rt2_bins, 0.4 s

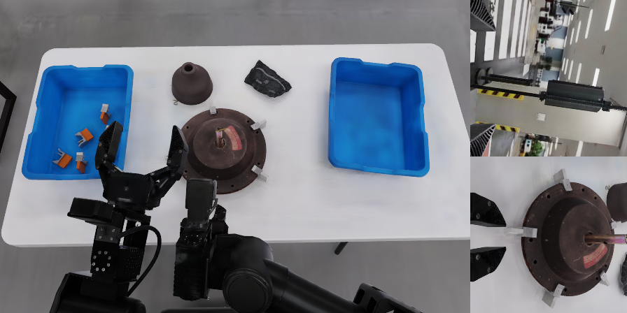R 334 59 82, 56 -6 -82, -10 -99 0, 26. L 448 152 315, 98 -15 13, -16 -97 15, 104. Camera 147 5 864, 38 -1 -93, -1 -100 0

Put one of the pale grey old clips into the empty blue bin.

0 146 91 123 127 129 183 194 128 128 128 128 128 128 0
